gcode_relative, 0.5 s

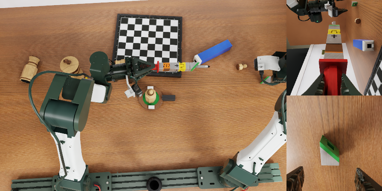R 353 -471 57, 0 1 -100, 99 -15 0, 56. L 376 -10 135, 12 -99 -3, 6 3 -100, 20. Camera 8 26 895, 33 0 -94, -5 -100 -1

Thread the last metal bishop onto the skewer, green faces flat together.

T1 G91 G1 X-0.8 Y-1.6 Z-41.3 A0.1 B0.0 C0.0 S55.7
T2 G91 G1 X0.0 Y0.0 Z0.0 A0.0 B0.0 C0.0 S0.0
